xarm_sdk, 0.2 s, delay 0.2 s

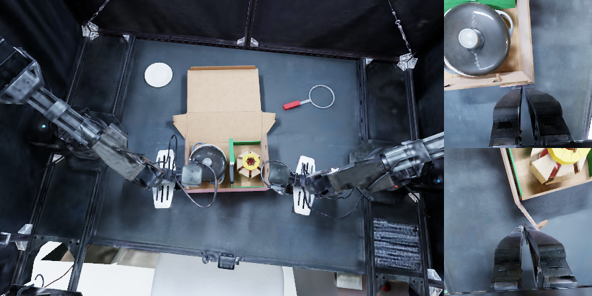R -100 -148 80, 5 33 -94, 100 -10 2, 0. L -125 154 91, 3 -34 -94, -100 -10 0, 0. Camera -243 30 897, 29 2 -96, 10 -99 1
right.set_servo_cartesian([-99.8, -147.7, 80.2, 178.9, -19.8, 84.9])
right.set_gripper_position(0)
left.set_servo_cartesian([-124.5, 154.4, 91.1, 179.7, -20.0, -84.3])
left.set_gripper_position(0)

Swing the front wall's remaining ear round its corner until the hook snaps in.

right.set_servo_cartesian([-72.2, -133.9, 83.4, 179.6, -20.0, 93.2])
left.set_servo_cartesian([-126.0, 150.3, 92.2, 179.5, -20.3, -84.1])
